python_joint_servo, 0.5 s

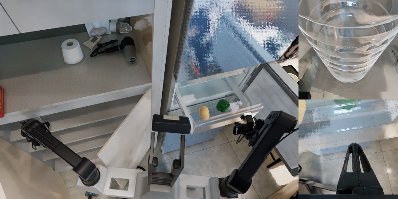R joints -31 132 -15 -74 33 -28, 341 -429 150, 79 16 -59, 19 -98 0, 0. L joints 63 170 -66 -79 -28 9, 299 775 48, 76 52 -40, 57 -82 1, 92. Camera -172 42 1098, 56 4 -83, 8 -100 1
right.servo_j([-0.540, 2.297, -0.261, -1.296, 0.576, -0.483])
right.gripper.move(0.000)
left.servo_j([1.106, 2.973, -1.153, -1.376, -0.487, 0.159])
left.gripper.move(0.092)

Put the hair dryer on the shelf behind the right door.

left.servo_j([1.178, 2.746, -0.723, -1.402, -0.551, 0.259])
left.gripper.move(0.093)
